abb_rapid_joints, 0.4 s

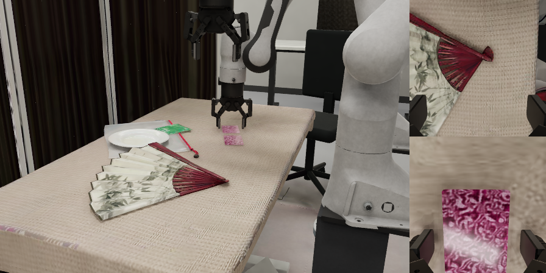R joints 3 17 5 -147 -6 164 35, 440 -184 16, 1 0 -100, -92 -40 -1, 74. L joints 1 -41 0 -154 0 112 45, 329 253 304, 0 0 -100, -100 -1 0, 85. Camera -15 1130 422, 37 -88 -31, -92 -39 0
T_ROB_R: MoveAbsJ [2.7,16.8,4.8,-147.4,-6.4,164.4,34.8], vmax, fine, tool0;
T_ROB_R: g_MoveTo 74.0;
T_ROB_L: MoveAbsJ [0.9,-41.4,-0.3,-153.6,-0.5,112.4,45.3], vmax, fine, tool0;
T_ROB_L: g_MoveTo 84.9;

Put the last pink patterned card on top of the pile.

T_ROB_R: MoveAbsJ [2.4,17.1,5.2,-147.1,-5.6,164.3,34.1], vmax, fine, tool0;
T_ROB_R: g_MoveTo 74.2;
